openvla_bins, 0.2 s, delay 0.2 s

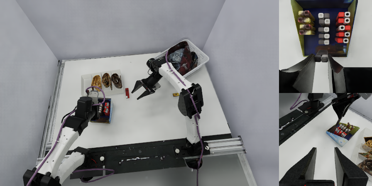R -16 8 890, -62 67 40, -64 -73 23, 41. L -258 111 927, 5 -25 97, 100 6 -4, 23. Camera 987, -2 -48 -87

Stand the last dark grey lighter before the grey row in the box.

128 128 128 128 128 128 115 128 130 133 128 128 127 32
